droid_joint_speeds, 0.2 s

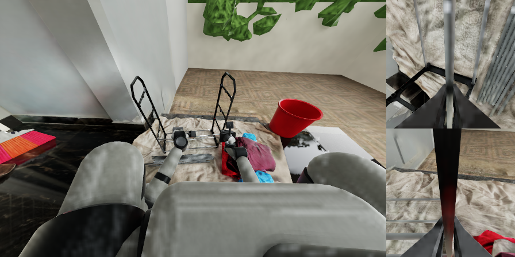R joints 19 8 -7 -111 0 20 -2, 588 -141 206, 93 14 -33, 14 -99 -1, 11. L joints 11 16 -20 -117 -96 31 -75, 538 170 184, 46 17 -87, -87 -12 -48, 8. Torso joints 41. Base. Camera 62 61 759, 70 1 -71, 2 -100 1

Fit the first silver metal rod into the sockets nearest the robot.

[0.01, 0.00, 0.00, -0.01, -0.01, -0.01, 0.01, 1.00, 0.00, 0.00, 0.01, 0.01, 0.01, -0.01, 0.02, 1.00, 0.000, 0.000, 0.000, 0.00]
